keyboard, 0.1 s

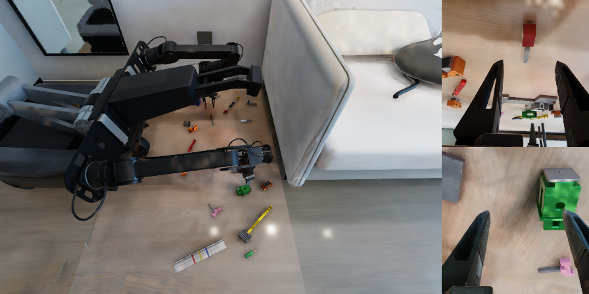R 115 905 517, -1 100 -1, 36 -1 -93, 63. L -62 911 1016, 10 90 -42, 97 1 24, 43. Camera 980, 1 79 61, 100 -1 0

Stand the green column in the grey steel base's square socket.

R> d4 f1 s8 k1 L> x1
